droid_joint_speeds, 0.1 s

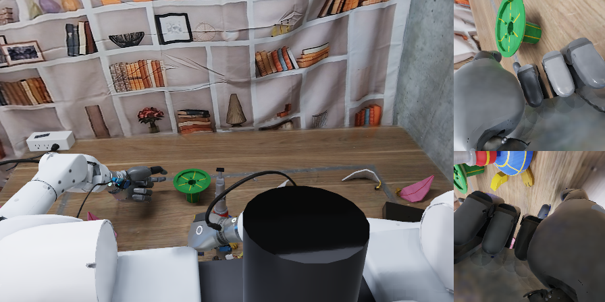R joints -25 -44 -71 -123 -76 5 38, 393 58 43, 33 -16 -93, -54 -84 -5, 24, tips -31 -155 226, -28 -185 226, -7 -148 128, 12 -151 122, 32 -151 116. L joints 20 44 39 -74 -58 46 -9, 658 173 98, 22 -96 -17, 30 23 -92, 26, tips -40 150 230, -41 184 230, -12 147 136, 10 150 133, 29 151 125. Camera -204 71 813, 80 -8 -59, -10 -99 0

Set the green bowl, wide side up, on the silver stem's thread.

[0.00, 0.00, 0.00, 0.00, 0.00, 0.00, 0.00, 0.72, 0.000, 0.000, 0.000, 0.000, 0.000, 0.000, 0.000, 0.000, 0.000, 0.000, 0.000, 0.000, 0.000, 0.000, 0.000, -0.10, -0.13, 0.01, 0.33, -0.03, 0.08, -0.07, 0.70, 0.000, 0.000, 0.000, 0.000, 0.000, 0.000, 0.000, 0.000, 0.000, 0.000, 0.000, 0.000, 0.000, 0.000, 0.000]
